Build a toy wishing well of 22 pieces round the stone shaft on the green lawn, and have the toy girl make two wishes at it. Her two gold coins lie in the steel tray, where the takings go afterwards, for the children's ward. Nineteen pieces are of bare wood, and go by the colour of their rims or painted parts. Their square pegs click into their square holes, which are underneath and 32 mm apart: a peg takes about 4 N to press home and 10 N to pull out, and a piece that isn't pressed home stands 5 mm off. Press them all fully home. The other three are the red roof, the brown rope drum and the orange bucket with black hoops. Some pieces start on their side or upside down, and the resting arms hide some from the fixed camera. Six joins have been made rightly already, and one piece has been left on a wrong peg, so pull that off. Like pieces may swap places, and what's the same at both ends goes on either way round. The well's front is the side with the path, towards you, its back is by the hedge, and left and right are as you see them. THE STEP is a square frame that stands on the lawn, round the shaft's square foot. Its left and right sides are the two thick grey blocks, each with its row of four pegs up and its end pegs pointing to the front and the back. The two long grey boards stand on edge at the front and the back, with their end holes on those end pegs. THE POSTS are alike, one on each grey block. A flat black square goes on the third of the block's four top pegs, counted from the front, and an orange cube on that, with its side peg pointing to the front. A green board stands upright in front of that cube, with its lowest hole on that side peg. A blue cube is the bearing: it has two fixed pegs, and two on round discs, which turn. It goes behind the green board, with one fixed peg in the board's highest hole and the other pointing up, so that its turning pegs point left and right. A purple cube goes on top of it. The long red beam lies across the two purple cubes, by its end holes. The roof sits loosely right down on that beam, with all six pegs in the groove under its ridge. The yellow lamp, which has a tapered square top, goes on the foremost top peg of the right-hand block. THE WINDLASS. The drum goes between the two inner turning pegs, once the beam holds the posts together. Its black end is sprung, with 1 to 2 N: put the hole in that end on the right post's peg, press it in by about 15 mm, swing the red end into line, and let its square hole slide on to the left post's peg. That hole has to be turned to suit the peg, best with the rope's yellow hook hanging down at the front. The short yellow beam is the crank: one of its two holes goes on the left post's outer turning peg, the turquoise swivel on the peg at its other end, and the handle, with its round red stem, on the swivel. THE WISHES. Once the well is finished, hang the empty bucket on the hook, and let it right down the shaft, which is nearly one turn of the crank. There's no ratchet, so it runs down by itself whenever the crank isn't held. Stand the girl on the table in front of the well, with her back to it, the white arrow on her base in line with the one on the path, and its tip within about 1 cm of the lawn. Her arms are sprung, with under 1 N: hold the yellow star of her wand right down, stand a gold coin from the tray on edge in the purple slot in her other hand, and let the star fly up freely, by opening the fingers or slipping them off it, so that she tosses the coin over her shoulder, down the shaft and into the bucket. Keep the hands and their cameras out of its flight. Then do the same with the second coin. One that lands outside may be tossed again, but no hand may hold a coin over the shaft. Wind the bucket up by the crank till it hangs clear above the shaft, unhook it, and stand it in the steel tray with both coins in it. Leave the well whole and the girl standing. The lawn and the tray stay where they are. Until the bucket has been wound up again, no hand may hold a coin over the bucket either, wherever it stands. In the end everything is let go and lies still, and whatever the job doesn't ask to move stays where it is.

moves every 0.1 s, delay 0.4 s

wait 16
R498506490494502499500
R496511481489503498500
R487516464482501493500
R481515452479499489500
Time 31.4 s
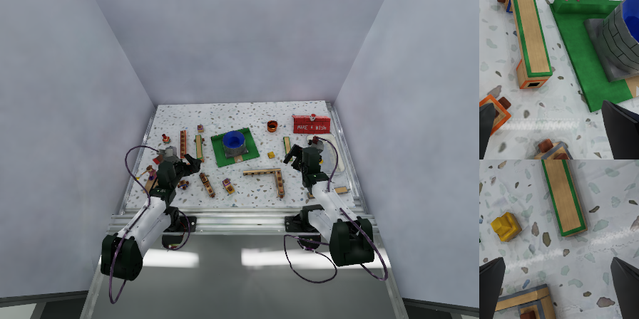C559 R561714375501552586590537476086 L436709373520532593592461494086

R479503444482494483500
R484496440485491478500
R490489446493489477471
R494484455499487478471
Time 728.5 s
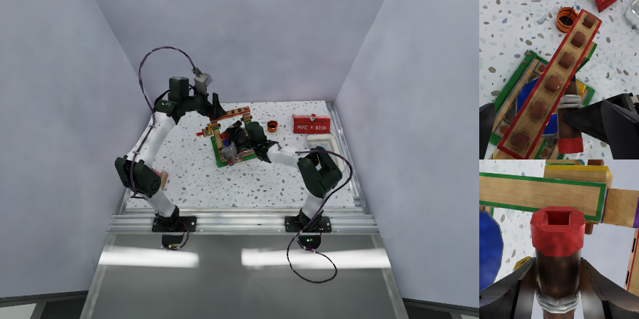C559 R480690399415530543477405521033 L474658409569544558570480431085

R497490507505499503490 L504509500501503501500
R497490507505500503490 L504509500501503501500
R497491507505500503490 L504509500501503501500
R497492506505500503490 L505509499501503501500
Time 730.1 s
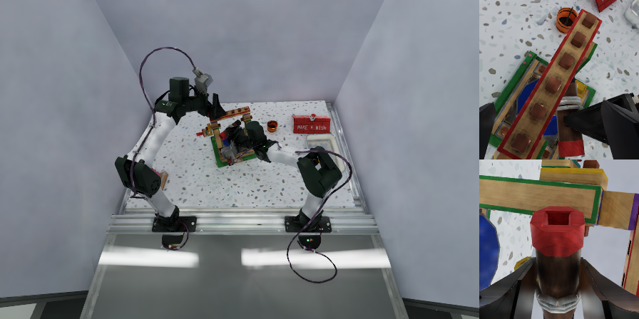C559 R480689399414529542477405520033 L474659409570543557569481430085

R499493505504500503490 L503505500
R499493505504500502490 L503503499
R499493505504500502490 L503503499
R499493505504500502490 L503503499
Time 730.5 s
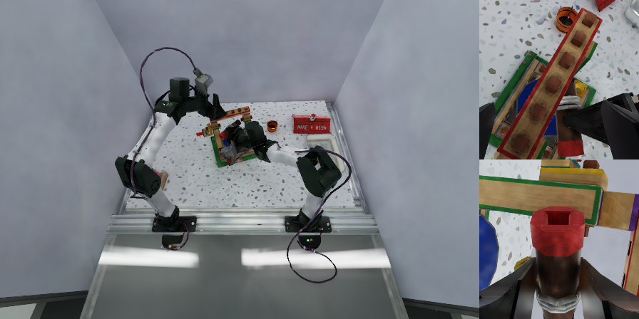C559 R480689399414529543477405520033 L474659409570544557569481430085

R499493505504500503490 L503503499
R499493504504500503490 L503503499
R499493504504500502490 L503503499
R499495503503500502490 L502503499
R499496503503500502490 L502502499
R499496503503500502490 L502502499
R499496503503500502490 L502502499
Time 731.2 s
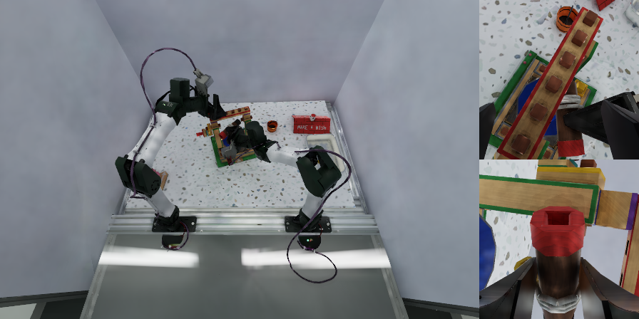C559 R480689400414528543478404519033 L474660409570544557569481430085

R499496503 L502502499
R499497503 L502502499
R499497503 L502502499
R499497503 L502501499
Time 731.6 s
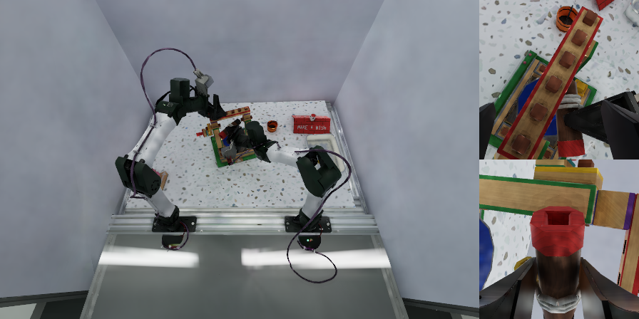C559 R479688400414528543478404518033 L474660409570543557569481430085

R499497503
R499497503 L502499499
R499497502 L502499499
R500498501
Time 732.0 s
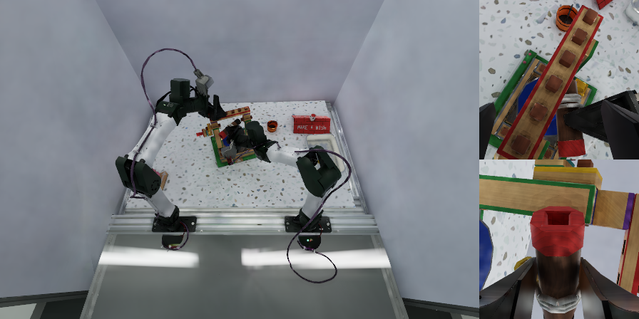C559 R479688400414527543478404518033 L474660409570544557568482429085

hold
hold
hold
hold
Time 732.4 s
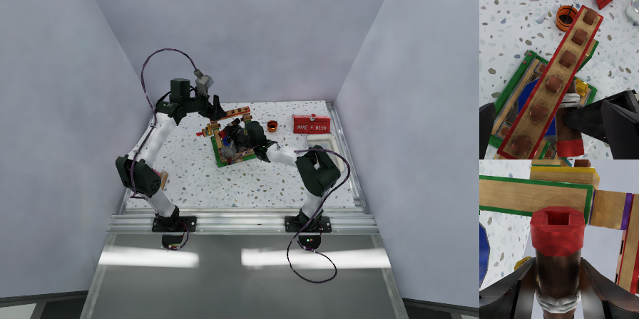C559 R479688401414526544479404516033 L475660409570544557568482429085

hold
hold
hold
hold
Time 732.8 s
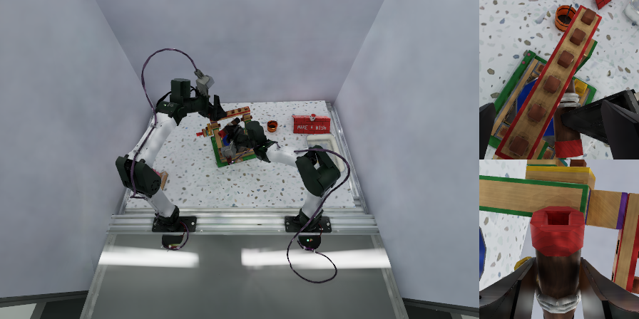C559 R479687401414525544480403515033 L475660409570544556568482429085

hold
R501502499
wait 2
R499498499502500502490
R498493499505500505490
R497490498508499508490
R496488498510499510490
R495489498510499512490
R496490497510500512490
R497491497510500513490
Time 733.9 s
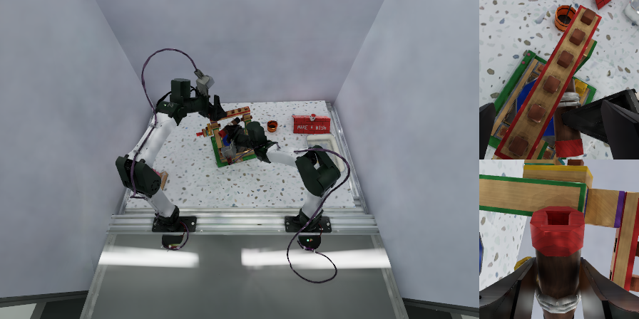C559 R479686401413522544482403513033 L475660409570544556568482429085

R498491495510499513490
R499492496509499513490
R501493497508499513490
R502495498507500512490
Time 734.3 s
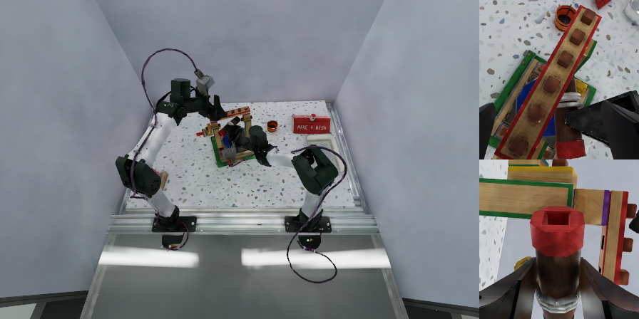C559 R479685400412511546490401503033 L475660409570544556568482429085

R504497499506500510490
R503496501505500509490
R501495503504500508490
R501497504502501506490
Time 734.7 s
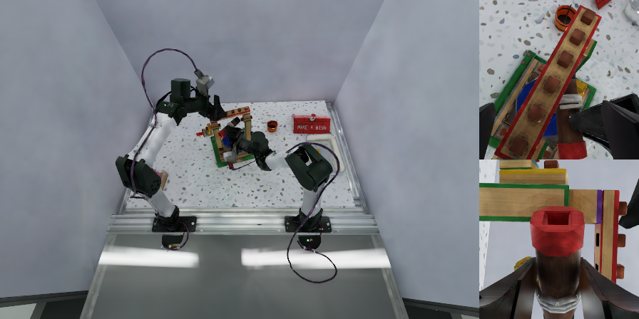C559 R479686400411498545499400495033 L475660409570544556568482429085

R501502503499501503490
R500501503
R500501502
R500501502
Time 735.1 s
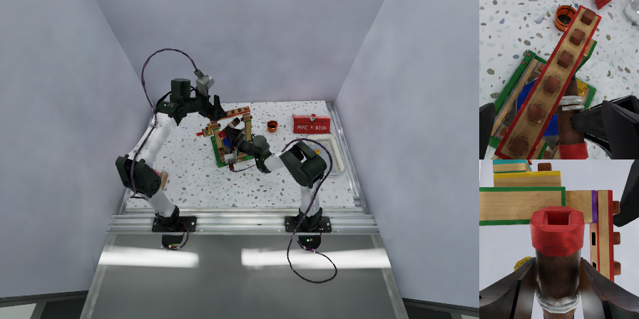C559 R479686399410490543506401489033 L475660409570544556568482429085

R500502502
R500502503
R500502502
R500502502
R500502502
R500502502
R500502503
R500502502
R500501502
R500500502
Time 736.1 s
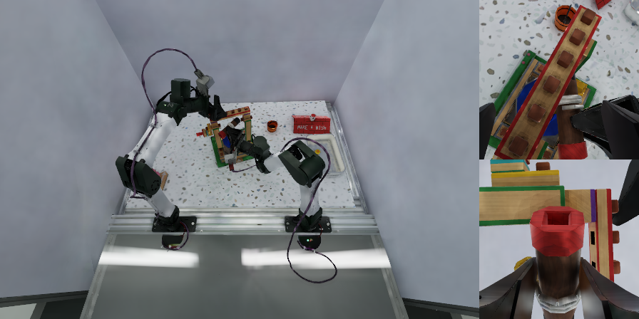C559 R479686399411489543507401488033 L475660409570544556568482429085

R501500502
R501500502
R501500502
R501500502
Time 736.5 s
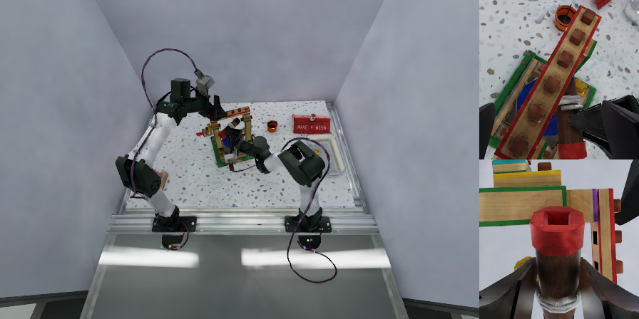C559 R479687400411489543507401490033 L475660409570544556568482429085

R501500502
R500500502
R500500502
R501500502
R501500502
R501500502
R501499502
R500500502
R502501507499508501490
R504503512497516501490
R502502509498513501490
R497500501499507501490
R498500500
R501500503
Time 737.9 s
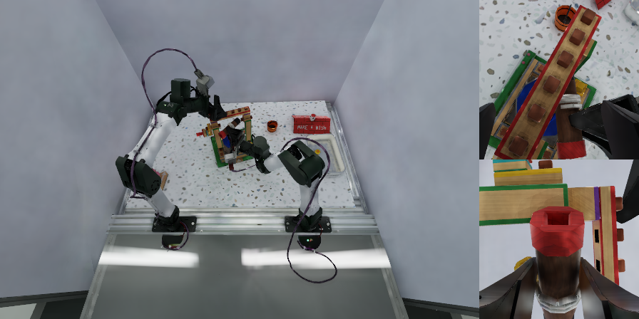C559 R480687400412489546508401491033 L475660409570544556568482429085

R502500504
R503500505500502500490
R504499505
R505499506500503500490
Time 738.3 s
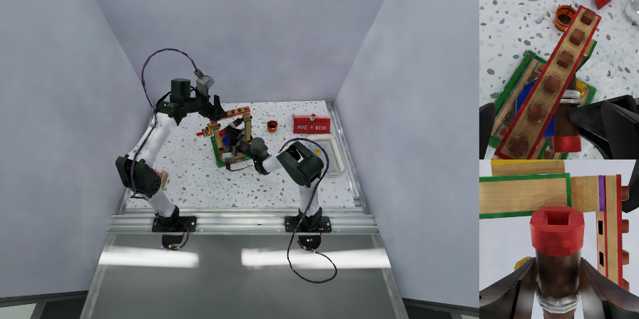C559 R480687401415489552508401491033 L475660409570544556568482429085

R506499507500503500490
R507498508500504500490
R508499508500504500490
R508498509500505500490
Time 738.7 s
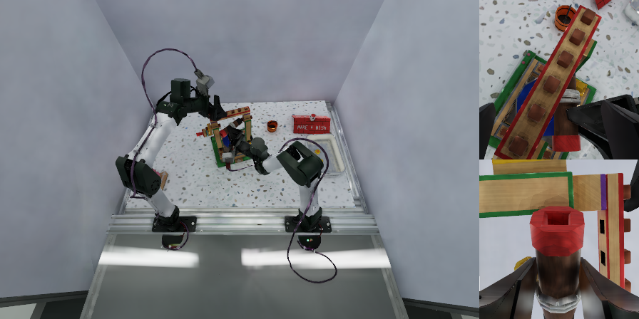C559 R480688402416489553507401491033 L475660409570544556568482429085

R507499507500504500490
R506498507500504500490
R506498507500504500490
R506498507500504500490
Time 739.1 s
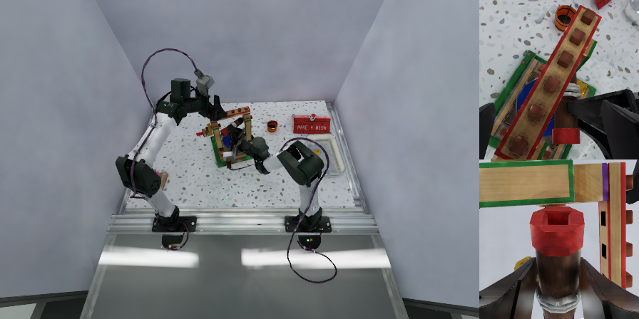C559 R482688403416489554507401491033 L475660409570544556568482429085

R506498507500504500490
R506499507500504500490
R506498507500504500490
R505498506500504500490
R504498505500503500490
R504499505500503500490
R504499504
R503498505
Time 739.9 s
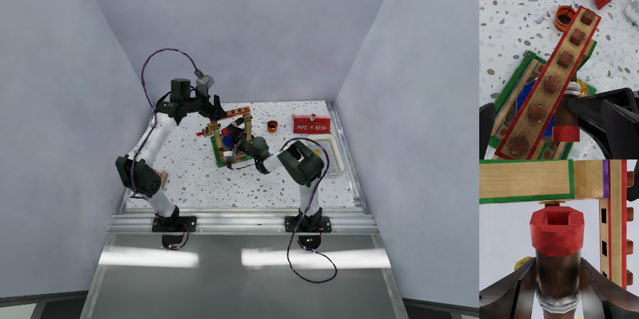C559 R482688404417489555507401491033 L475660409570543556568482429085

R504499504
R503498504
R503498504
R503499504
R503498504
R503499504
R503499504
R503498504
R503498504
R503498504
R503498504
R503499504
R503499504
R502499503
R502499503
R502497501501503499490
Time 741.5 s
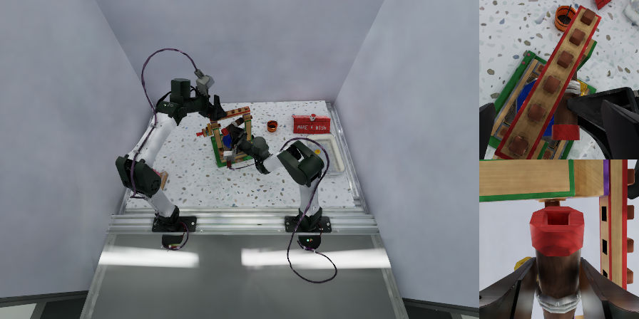C559 R483688404418489556507401491033 L475660409570543556568482429085

R503495499502505499490
R502495504502507499490
R501495508501509500490
R501495510501510500490
R501495511501511501490
R498495508501509501490
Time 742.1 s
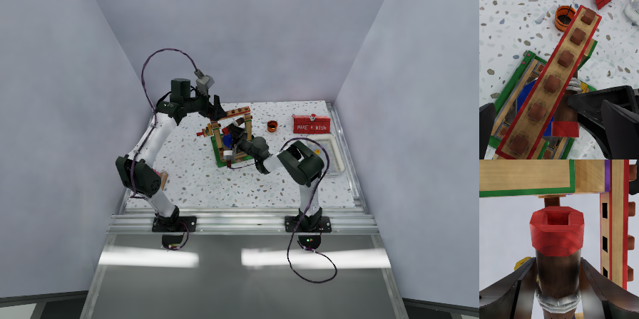C559 R484688405419489557507401491033 L475660409570543556568482429085

R496495505502507501490
R497497502501504500490
R499499501
hold
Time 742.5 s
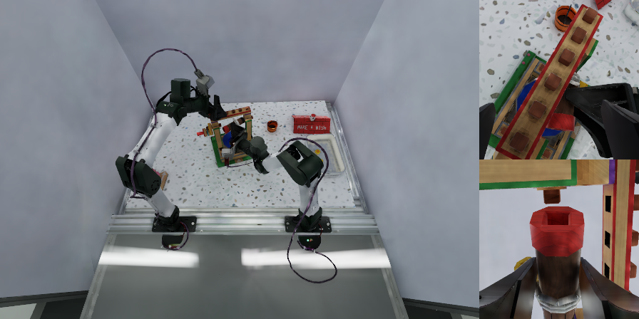C559 R484687407424489564506401491033 L475660409570543556568482429085

hold
hold
R498499500
hold
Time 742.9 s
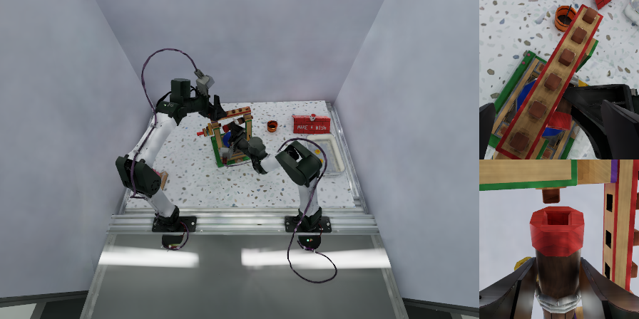C559 R484687408426489567506401491033 L475660409570543556568482429085

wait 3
R500497504501504500490
R501496509501507500490
R502495510501509500490
R503496509501510500490
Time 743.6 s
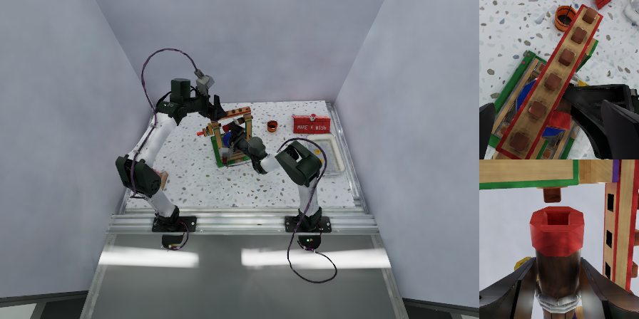C559 R484687408427489567506401490033 L475660409570543556568482429085

R504497509500512500490
R504497509500514500490
R504497509500515501490
R503498509500516501490
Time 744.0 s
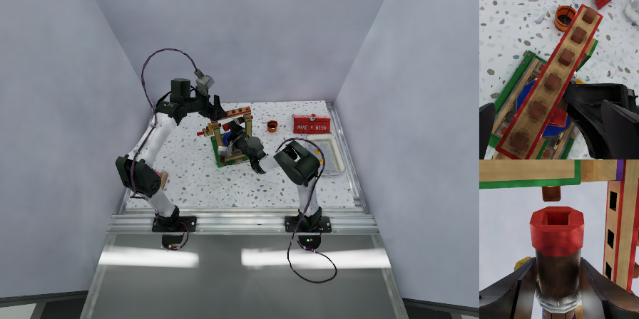C559 R484687409431489571505401490033 L475660409570543556568482429085

R502497508501514501490
R501497507500513500490
R500497505500510500490
R499497504500507500490
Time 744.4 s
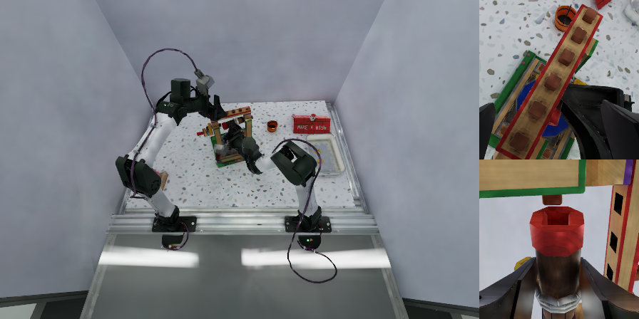C559 R483687411439489579504401489033 L475660409570543556568482429085

R498497502501504501490
R497496501
R498498500
R501500500500499500490
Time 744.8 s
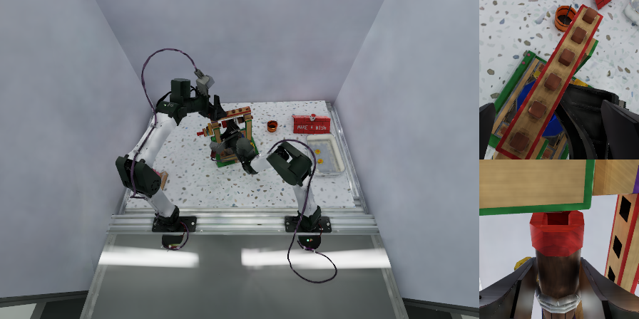C559 R483687413449489585503401489033 L475660409570543556568482429085

hold
hold
hold
hold
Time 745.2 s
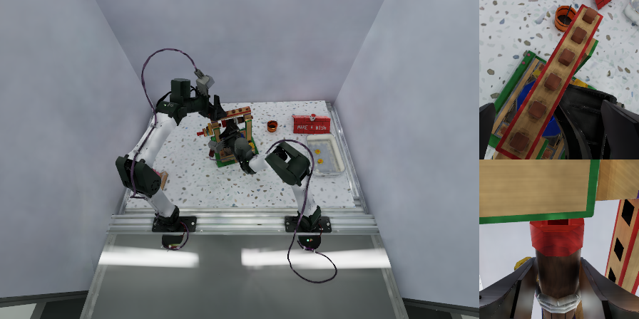C559 R483687413452489587502401488033 L475660409570543556568482429085

R498497500500497501490
R496494502500495501490
R494496501500496501490
R493498500500497500490
R493498499
R492498499
R490497499
R489497499
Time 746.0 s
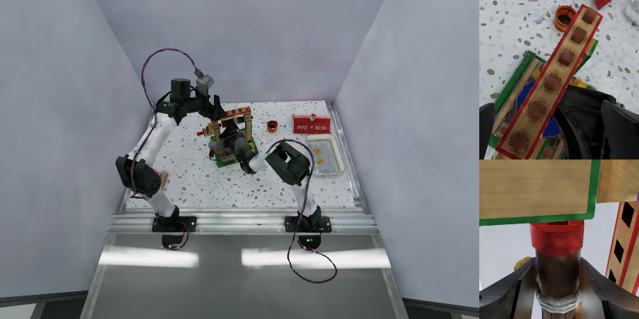C559 R482687413451489587502401488033 L475660409570543556568482429085

R490497499
R490497499
R492497499
R492497499
R494497500
R495498501
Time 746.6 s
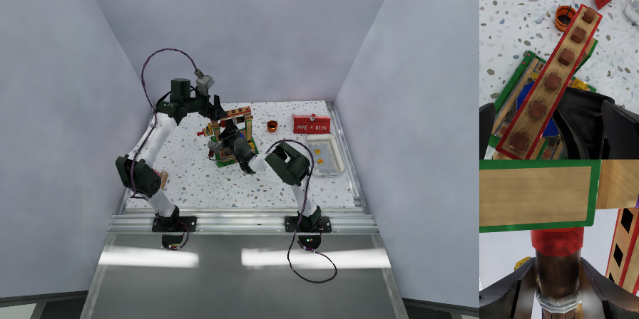C559 R481687413451489586502401489033 L475660409570543556568482429085

R495498501
R495498501
R494498500
R494498500
R494498500
R495498500
R495498500
R495498500
R495498500
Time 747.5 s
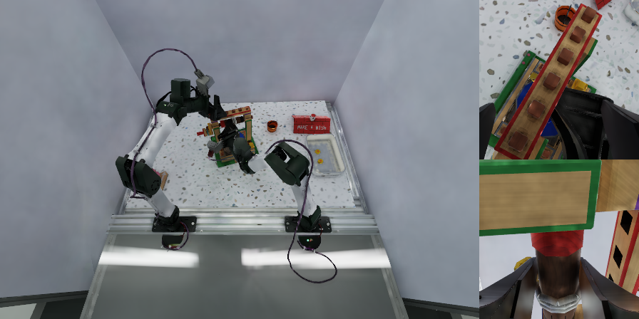C559 R481687413451489586502401489033 L475660409570543556568482429085

R495498500
R495498499
R496498499
R496498498
R496498498
R496498498
R496498498
R496498498
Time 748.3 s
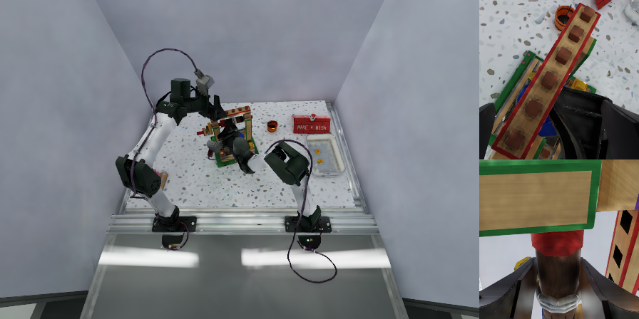C559 R481687414451489587502401489033 L475660409570543556568482429085

R496499498
R497499498
R497499498
R497499498
R497499498
R497499498
R497499498
R497499499
R498499499
R498499499
R498499499
R498499499
R498499499
R503498498
R507497498500499502490
R509497499
R511497499
R511503500498499500490
R511509500496499499490
R509511499490499497490
R507512498484500495490
R507507497482500494490
R509501497482501495490
R508500499488502497490
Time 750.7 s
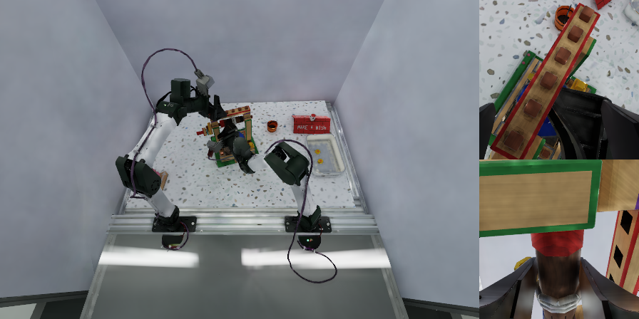C559 R480687414450489586503401489033 L475660409570543556568482429085

R506500501493503499490
R505499501497503500490
R505499501498503500490
R505499501498503500490
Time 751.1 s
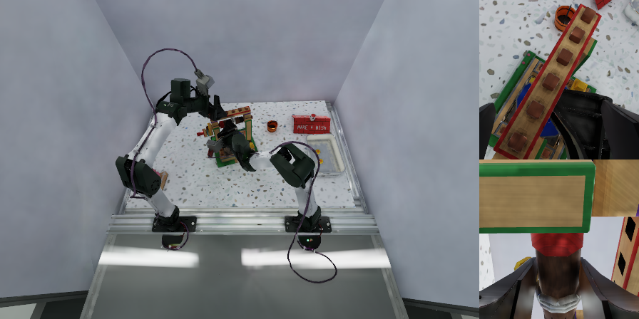C559 R480688413448502585499400501033 L475660409570543556568482429085

R504499501499503500490
R504499501499503500490
R504499500499503500490
R503499500
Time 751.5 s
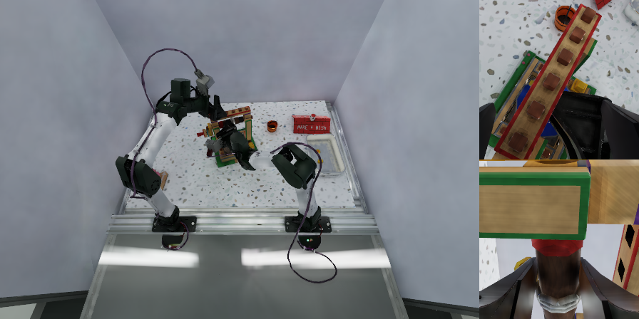C559 R479688412448505585498400504033 L475660409570543556568482429085

R503499500
R504499501
R506499502
R506499502
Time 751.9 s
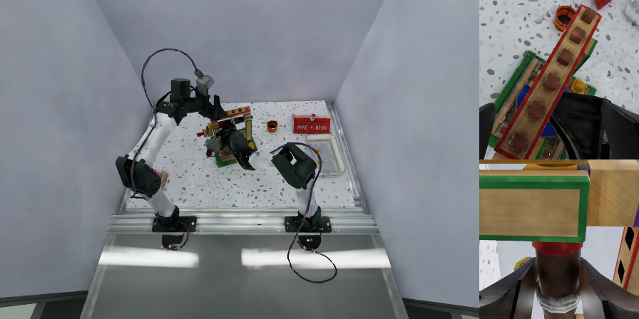C559 R479688412448505585498400505033 L475660409570543556568482429085

R506499502
R506499502
R506499502
R505499502
R505499502
R505499502
R505499502
R505499502
R505499502
R504499501
R503499501
R503499500
R503499500
R503499500
R503499500
R503499500
R503499500
R503499500
R503499500
R502499500
R502499500
R502499500
hold
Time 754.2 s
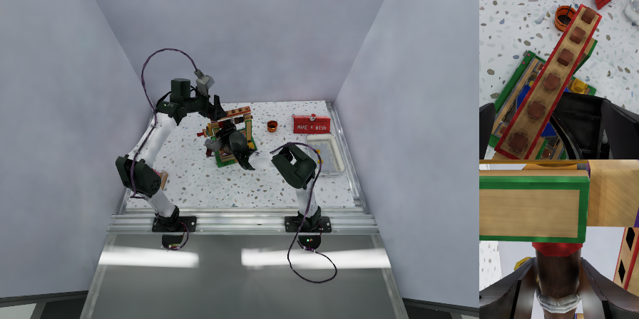C559 R479688412449506586498400506033 L475660409570543556568482429085

hold
R501499500501501500523
R501499500501501500523
R501499500501501500522
R498499499
R497499498
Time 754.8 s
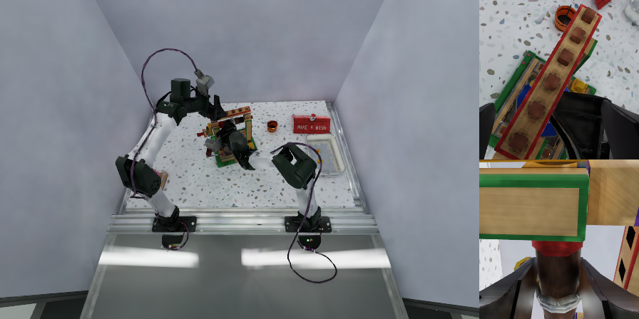C559 R479688412449506586498400506033 L475660409570543556568482429085

R496499498
R496499499
R496499499
R496499499
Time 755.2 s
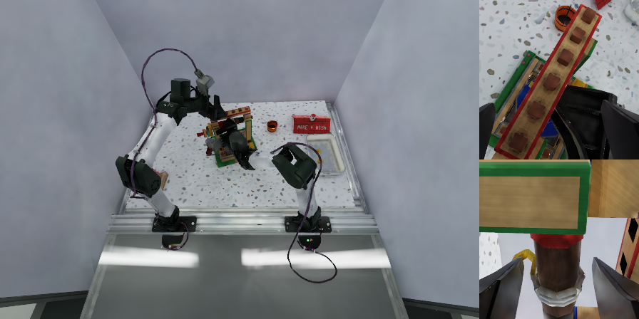C559 R481688413452506588498400506055 L475660409570543556568482429085

R499497489
R502495480501498502500
R508497468
R510500459500500502500
R521505461498503502500
R533508468496506502500
R551509487495512502500
R561508503494516502500
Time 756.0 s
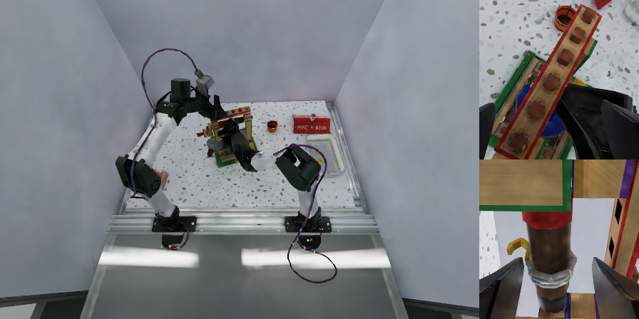C559 R483686408452505588499400505055 L475660409570543556568482429085

R565509515493518503500
R570513521492519503500
R567518521491517507496
R562519521490515512500
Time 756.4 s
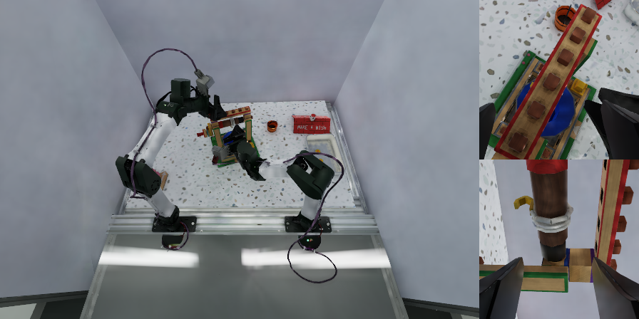C559 R493684399457505590502400507055 L475660409570543556568482429085

R561518524490512522500
R561516528491510530500
R561520533492507539500
R559524537493504546500
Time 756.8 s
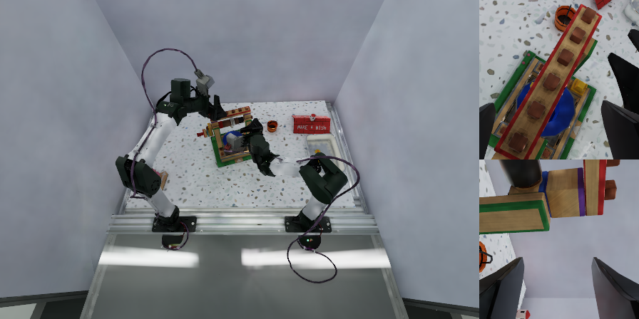C559 R514681406476505597512401508053 L475660409570543556568482429085

R556525538494500550500
R552523538497497553500
R549520537499494555500
R546516536502493556500
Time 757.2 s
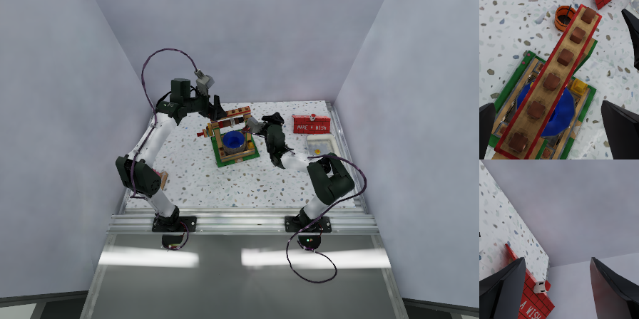C559 R539681416494504600541409506052 L475660409570543556568482429085

R550514533504492554500
R555514531506493553500
R556522529506494544500
R556529528506495537500
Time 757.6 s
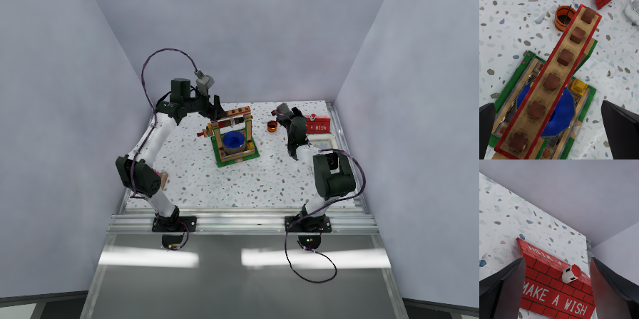C559 R564686425502503600579439501052 L475660409570543556568482429085

R537539528504496524500
R522545528502496514500
R503544524499495507500
R495539519498495503500
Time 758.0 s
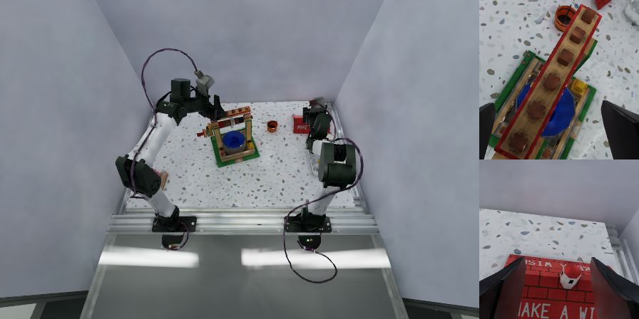C559 R589690433507497600598482493052 L475660409570543556568482429085

R494525512499496501500
R494515508500496500500
R494511505500496499500
R493510505500496500500
